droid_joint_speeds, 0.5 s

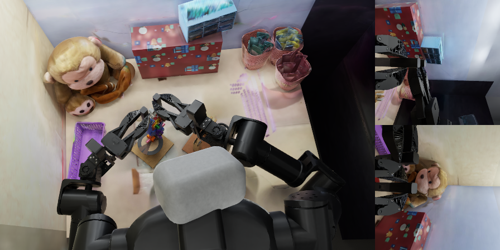R joints -24 -32 43 -132 -44 39 -17, 460 85 327, 68 69 -23, 71 -70 1, 22. L joints 26 22 9 -133 23 14 -36, 417 131 322, 71 -70 0, -70 -71 -2, 20. Camera 6 15 1266, 35 -2 -93, -10 -99 -2

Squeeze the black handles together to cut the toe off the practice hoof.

[0.00, 0.01, 0.02, -0.02, 0.01, 0.01, -0.02, 1.00, -0.01, 0.00, -0.01, 0.01, -0.01, 0.00, 0.00, 1.00]
